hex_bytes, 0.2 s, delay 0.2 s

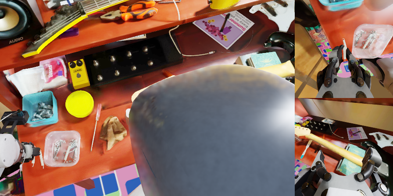R 415 732 424, -61 28 74, 77 1 63, 121. L -361 861 180, 0 98 20, 100 -1 8, 6. Camera 931, 0 92 39, 100 0 0

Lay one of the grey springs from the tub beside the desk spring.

8008008008008008000007C57B88958107EC7A9FFF
